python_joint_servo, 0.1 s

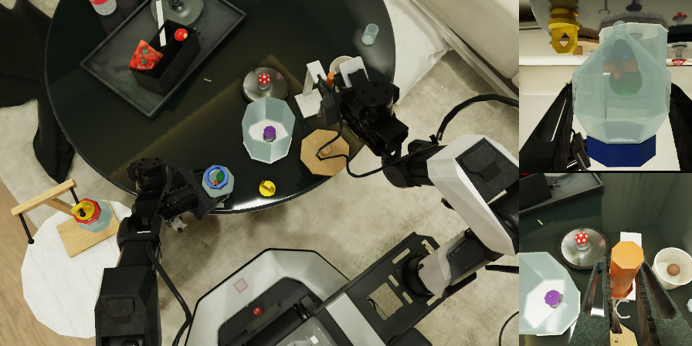R joints -3 100 -33 -43 -7 3, 417 -374 242, 90 -17 -40, -18 -98 0, 16. L joints -35 155 -117 11 -42 -141, 423 -88 96, 1 -82 -57, 100 2 0, 66. Camera 167 -18 992, 23 -17 -96, -59 -81 0
right.servo_j([-0.048, 1.745, -0.584, -0.754, -0.127, 0.055])
right.gripper.move(0.016)
left.servo_j([-0.615, 2.705, -2.042, 0.198, -0.736, -2.455])
left.gripper.move(0.066)

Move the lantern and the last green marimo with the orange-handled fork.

right.servo_j([-0.066, 1.848, -0.559, -0.859, -0.153, 0.065])
right.gripper.move(0.000)
left.gripper.move(0.052)
